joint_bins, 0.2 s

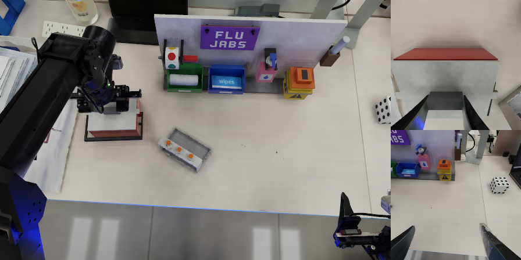R joints -1 25 34 -36 -6 -4, 233 -295 208, 87 7 -50, 9 -100 1, 83. L joints -12 126 112 -74 0 -15, 429 224 74, 0 -1 -100, 9 -100 1, 40. Camera 162 13 759, 31 1 -95, 5 -100 1

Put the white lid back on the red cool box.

128 128 128 128 128 128 243 128 128 128 129 128 128 82
